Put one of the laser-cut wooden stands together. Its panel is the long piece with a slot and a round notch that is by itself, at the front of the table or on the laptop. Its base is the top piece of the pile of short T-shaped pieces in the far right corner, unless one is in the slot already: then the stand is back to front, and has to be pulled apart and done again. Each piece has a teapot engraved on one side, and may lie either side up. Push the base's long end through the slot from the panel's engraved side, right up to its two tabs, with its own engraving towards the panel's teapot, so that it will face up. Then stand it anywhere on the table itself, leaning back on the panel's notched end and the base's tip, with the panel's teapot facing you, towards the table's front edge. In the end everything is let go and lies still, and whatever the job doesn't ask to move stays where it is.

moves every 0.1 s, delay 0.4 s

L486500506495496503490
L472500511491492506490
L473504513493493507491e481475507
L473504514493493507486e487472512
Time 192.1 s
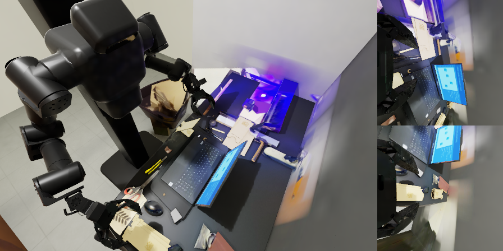C551 R457683264576559473465502406095e355633347 L535683414551558436421502439095e424617481

L467504515491493507489
L471506513493493507492
L472505513493493507487e488475506
L469501512490492507490e489470509
L469507514494494507492
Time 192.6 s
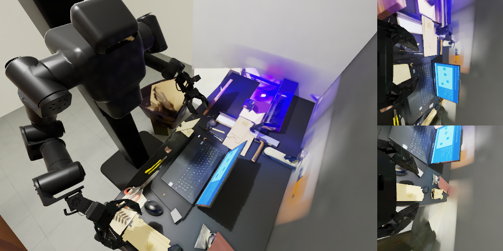C551 R457683264576559473465502406095e355633347 L525682418553553434428487432081e416609481

L470505513493493507487
L468502513490491508489e492475503
L471505512493493507492e498477509
L469505512493494507487
L467503513490492507489
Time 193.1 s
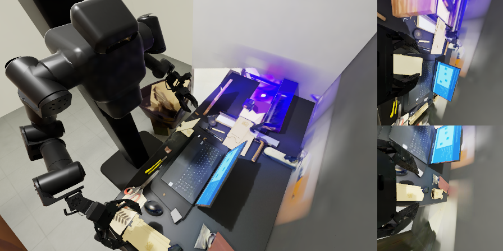C551 R457683264576559473465502406095e355633347 L511683424557548433440469426066e409598481

L472505512493493507492e499483505
L472504512493493507487e502483508
L467502512490493508489
L469505511493494507492
L472505512492492507487
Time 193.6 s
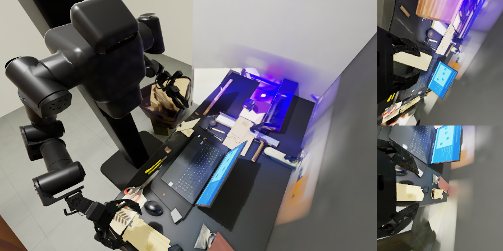C551 R457683264576559473465502406095e355633347 L497684430561544434454451426049e405588481

L470505513489490508489e505492507
L469513512488489510484e509497511
L472517507487491510488
L481520504487490509491
L488523503488489509495e509518505
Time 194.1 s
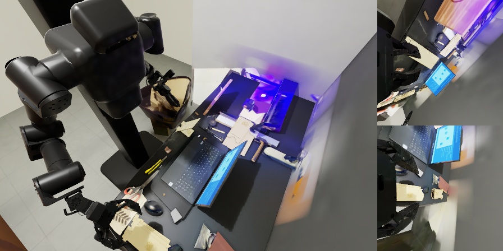C551 R457683264576559473465502406095e355633347 L484684436565540435470435430034e404583481

L494526500487489509500e514522508
L495528496487491509500
L500530495487491509500
L503532496487490509500e515531500
L503519496492494505500e517520506
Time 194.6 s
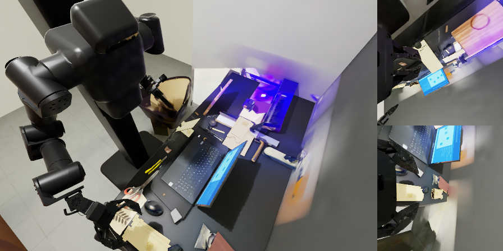C551 R457683264576559473465502406095e355633347 L474693440572537441496417444019e407588484

L502517494493496504495
L501519496492494505495
L502520496492494505500
L502512497495497503500e514512505
L502510498496497502500e516510507
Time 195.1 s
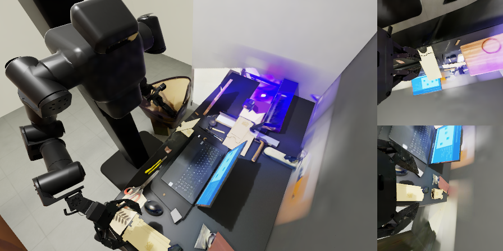C551 R457683264576559473465502406095e355633347 L475706439576535445514409462018e414599485

L500510496496498503500
L499510496496497503500
L501508498497498502500
L500508498497498502500e511508503
L501507499497498502500e512508504
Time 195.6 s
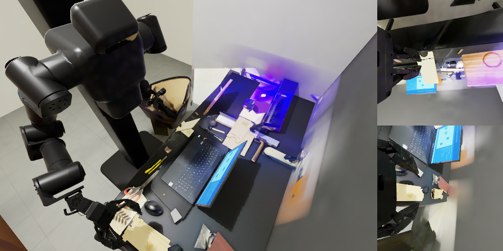C551 R457683264576559473465502406095e355633347 L476713439578534448523406473014e419606485

L500507497497499502500
L500507498497498502500
L500504498
L500501498
hold
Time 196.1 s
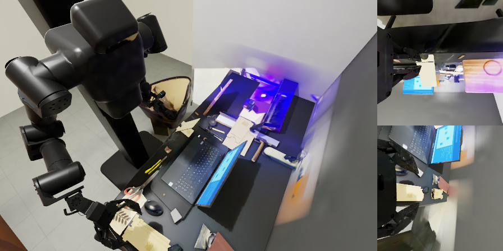C551 R457683264576559473465502406095e355633347 L476717438579535449528406479014e422610485

hold
L507503498
L515506496
L522507496
L522507497
L514504499
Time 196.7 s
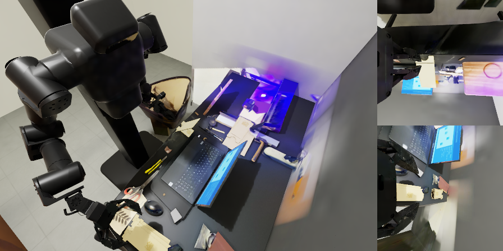C551 R457683264576559473465502406095e355633347 L476719438579535450529406481014e423612485

L511503498e512505504
L511505498e513505504
L509503494
L507503495
L505503497
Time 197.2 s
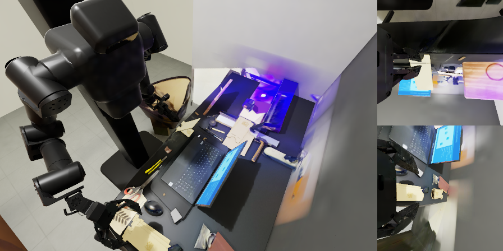C551 R457683264576559473465502406095e355633347 L484721437579535450530406482014e426615485

L506503497
L506503498
L506503497
L506503497
L504502498
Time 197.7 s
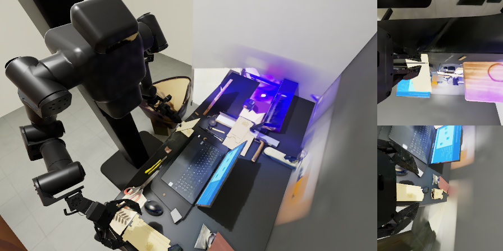C551 R457683264576559473465502406095e355633347 L488723434579534449529406482014e429617485

L502502500501500500486e506502502
L500501501501500500486e506501503
L500500498500501500491
hold
hold
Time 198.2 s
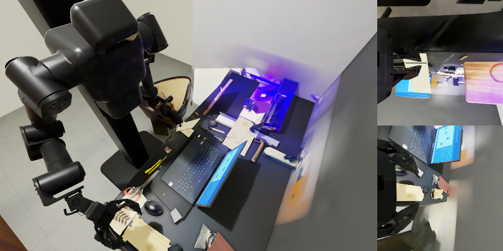C551 R457683264576559473465502406095e355633347 L490724433579535450529406482012e430618485

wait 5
L499485500
L499470500
Re490494491 L499462502
Re487492488 L501463500
R498502501 L504462496
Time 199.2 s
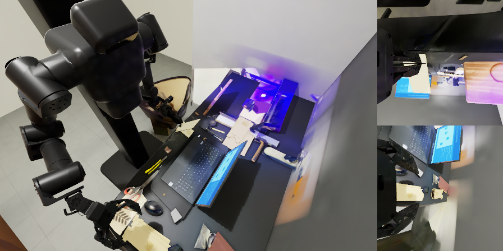C551 R457683264576559473465502406095e355633347 L491723433579535450530406481002e432617486

R499502501 L503473496
R503497515501496499493 L504482493499503495498e497493502
R507493529502493498493e483487497 L507485490499507492498e502500501
R508491534502492498494e481485496 L509485489499507492498
R506493534501492500490 L511487486500508491498
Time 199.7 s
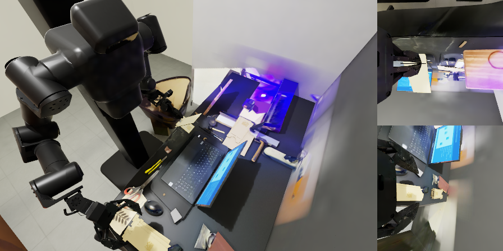C551 R458683264576559473465502406095e351631344 L491707431579535449530406481003e430605493

R508492536502492499492 L511488483499509490498
R508491536502492498494 L511490483499509491498
R508491535502492498490e488489498 L510492482499509491498
R508491536502492498492e488488496 L511492480499509490498
R507492534501491499494 L511493481499508491498
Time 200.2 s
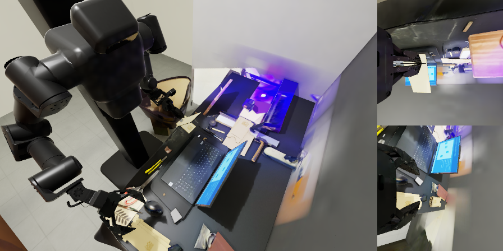C551 R461679277580557483476505403086e346627343 L494700425576525440516403480003e431605494

R507492534502492499491 L511493481499508491498
R508490535502492498493 L511493480499509490498
R508491535502492498494 L511493481499509491498
R508491535502492498491 L511493481499509491498
R508490535502491498492 L511493480499509490498
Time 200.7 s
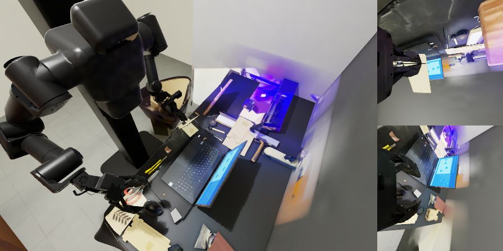C551 R466674294584554496490508401074e341622343 L499697416568514428498402480003e438610494

R508491534502492498494 L511493480498508491498e510513493
R508491534501492498491 L511493480498508491498
R509490536501492498493 L513493481499508490498
R508490534502492498494 L512493481499509491498
R508490534502492498491 L511493481499509491498
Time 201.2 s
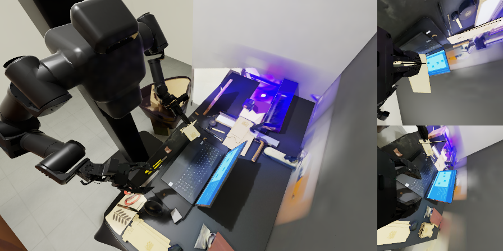C551 R470669311585551510504512401063e339620343 L504694406557503418480404483003e445616492

R509490535502491498492 L511493480499509490498
R509489534502491498494 L511493481499509491498
R509489533501492498491 L511492481498509491498
R509489533501492497492 L511492480498509491498
R509490531501493497494 L510493481499508491498
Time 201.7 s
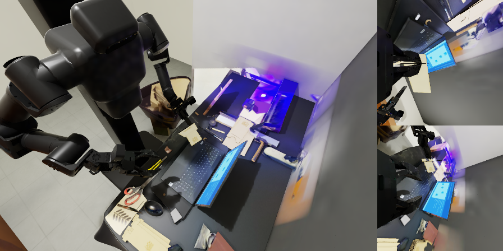C551 R474665329585548523518515403052e339620341 L509691397544494410463408488003e452622489

R506493519501495499500 L507495488499505494498
R505494516501496499492 L505496491499504496498
R505493516501496498493 L504497491500504496498
R504494516501496499494 L505496491499504495498
R504495512500497499500 L504497493499504496498
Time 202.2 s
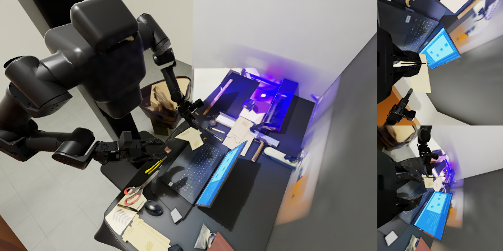C551 R478660344583544535531516406042e341621337 L514688388529487405449414496003e461627485

R504496510500497499500 L503497494499503497498
R503497508 L502497495500502497498
R502497507500498499500 L501498496500502498498
R502497506 L502498496500502498498
R502497506500498499500 L502498496499502498498
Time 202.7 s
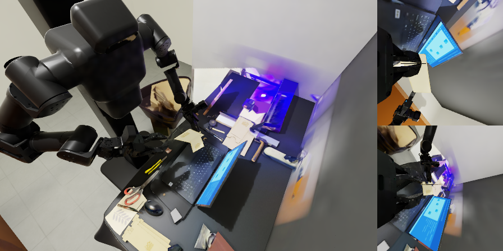C551 R479658351581543541537517409035e343623336 L516687384522485404444417500003e465629483

R502498506 L502498497499502498498e500504496
R501498504 L501498498
R501499502 L502497499
hold
hold
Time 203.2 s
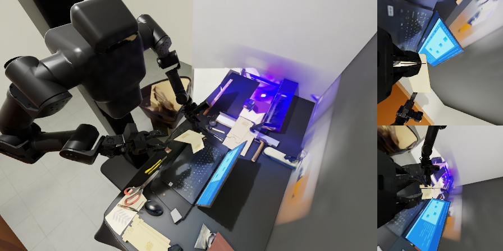C551 R480657354580541543539518410035e344624335 L517687382519485403442419502003e467629482

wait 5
R505503502
R511505504
R514506506500500500492
R514506506500499500492
R513506505501499500490
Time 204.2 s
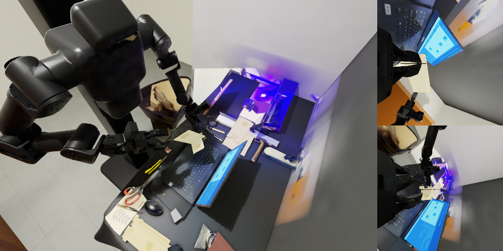C551 R481657356580541543540517410035e345625335 L517686381518484403441419502003e466630481

R512504503500500500494
R509503503
R505501503
R505503502501500500495
R506503502501500500495
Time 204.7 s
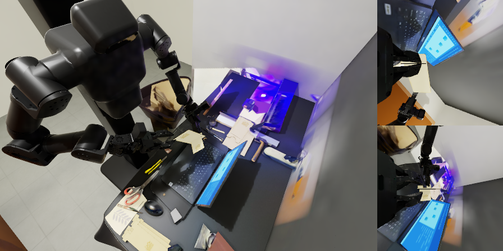C551 R487660358580542544540517410026e350630334 L517686381518484403441419503003e466630481

R507503503
R506503503
R505503502
R502501501500500500479
R501500500500500500479
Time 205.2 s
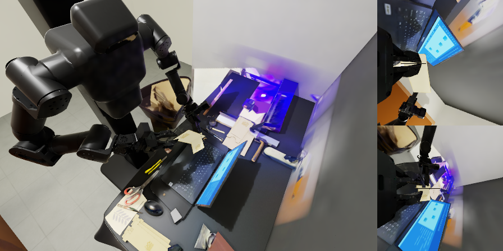C551 R490661359580542544540518410021e354632334 L517686381518484403441419503003e466630481

R500500500500500500487
hold
hold
hold
hold
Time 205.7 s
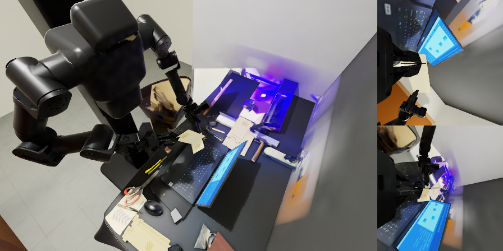C551 R491662360580542544540518410003e355633335 L517686381518484403441419503002e466630482

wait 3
L499500501505497501498
L499500501509494502498
L498499503511493503498
L498499503511492503498
L496498507510493503498
L495498511509493503498
L493498514508494503498
L492497516508495503498
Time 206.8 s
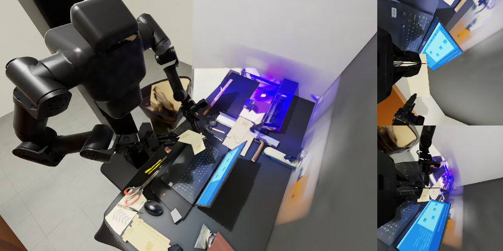C551 R491662360580542544540518410003e355633335 L517686381526496404444418488003e463625487

L490496521506497502498
L488496525504498501498
L487497527503498501498
L487496527
L492498517
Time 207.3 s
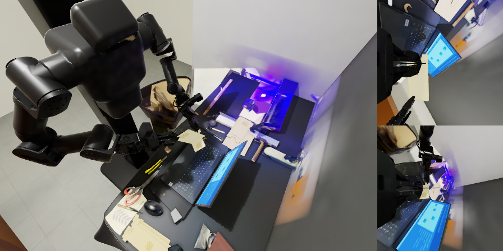C551 R491662360580541544541518410003e355633335 L514684387537512408450419470002e459615495

L493499514e492490505
L493497516501499500498e491488505
L492497517
L495499510
L497499508501500501498
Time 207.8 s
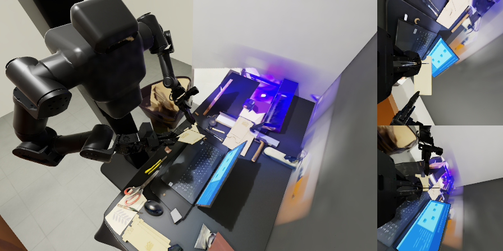C551 R491662360580541544541518410003e355633335 L509682397539515409452419466002e456606501

L497499508
L496499509
L497499508
L498499508501499500498
L498499507
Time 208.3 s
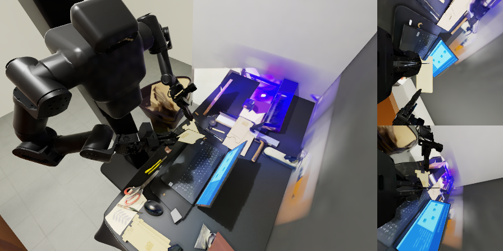C551 R491662360580541544540518410003e355633335 L507681403539516409452419465002e454602502

L497500507
L498500505
L500501503
L501501502
L501501502
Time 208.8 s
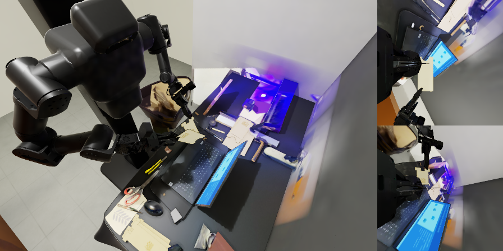C551 R491662360580541544540518410003e355633335 L505680406540517410453420464003e453599504

hold
hold
hold
hold
hold
R500500500492496496497
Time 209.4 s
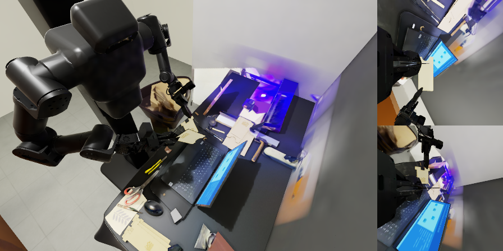C551 R491662360580541544540518410003e355632333 L505680407540517410453420464003e453598504

R500500500484492492497
R499501502473485486497 L501492499505500494498
R498502502464481482497 L501484498510501488498
R496504503459478480497 L500479497511501486498
R497503503457476479497 L500480498510501487498
R498503501455475478497 L501479497510501487498
R498502500454476477497 L501479497511501486498
R498503500454476476497 L501479498510501486498
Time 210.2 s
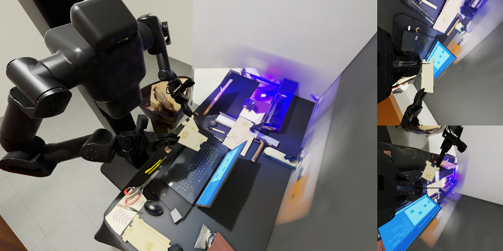C551 R492661360581541542556467424003e355628319 L505676407542521412444430457003e453595505

R499502501455475477497 L501480498510501486498
R500502498455476477497 L502480498511501486498
R501500497455477476497 L502480498511501487498
R500501499455477476497 L502479499511500487498e483482500
R500499500455476476497 L502479498511500486498e481483498
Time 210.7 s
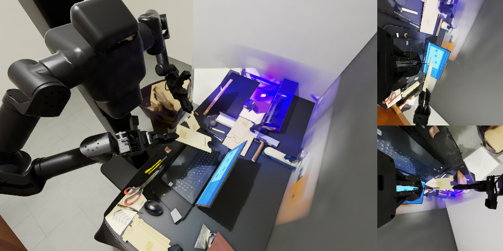C551 R491661361580541543544410504003e360621301 L506666406546527415428456447003e451586507

R500498500457477478497 L503479499510500486498
R500498500459479479497 L502480498510501486498
R500498501470484483497 L502480498511501486498
R499498501481489489497 L502481498510500487498
R499499500489494495497 L502487499506500492498
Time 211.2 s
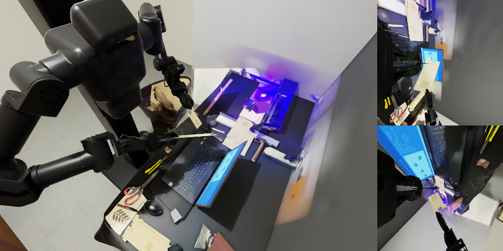C551 R491662361580541543488441580003e365617293 L507656405552531421420487442003e445577508

R500499501496498498497 L504496496502500497498
L506501494
L506501491
L504500494
L503500495
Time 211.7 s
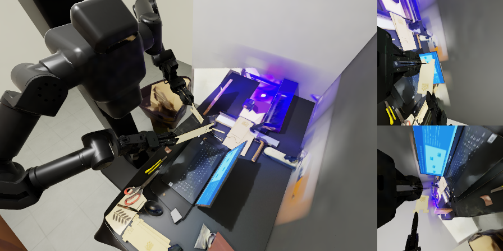C551 R491662361580541543461482590003e367615289 L507649404557533425419511443003e441571507

L503501495
L504501493
L505501493
L504500494
L502499496
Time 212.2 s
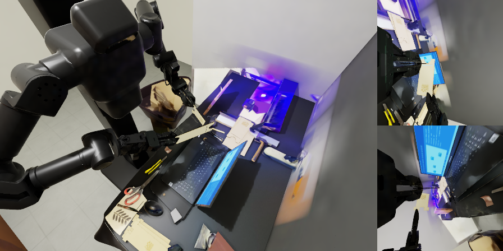C551 R491662361580541543460483590003e367615289 L510650402557532425419512443003e442574507

L501499498
hold
hold
L500499495
L500500492500500501498
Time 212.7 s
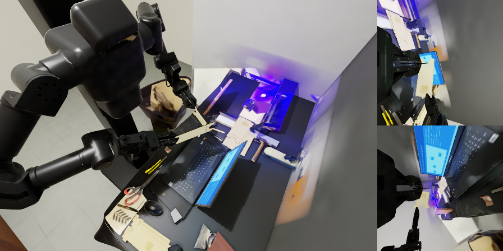C551 R491662361580541543460483590003e367615289 L511651400557532425419512443003e443577507

L500499492
L501499494499500501498
L501499494
L501499494
L502499494
L502500495
